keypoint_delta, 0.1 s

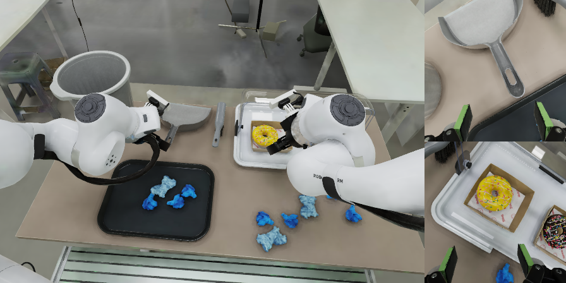R 221 684 532, -11 88 45, 87 -13 48, 87. L -185 710 565, 20 87 45, 84 8 -53, 88. Camera 823, 0 79 62, 100 0 0

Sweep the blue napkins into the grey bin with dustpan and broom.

R463492522512506490511515470 L508495509494499509498502494
